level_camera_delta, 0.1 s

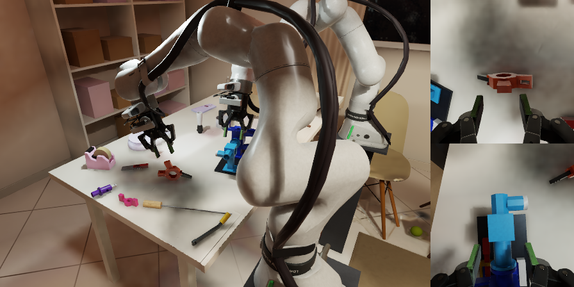R 68 494 968, -14 92 -37, -94 0 35, 57. L -195 526 897, 32 92 -21, -95 33 -2, 48. Camera 642, 0 48 88, 100 1 0

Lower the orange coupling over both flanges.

R500500500500500500499 L495502502495501500501
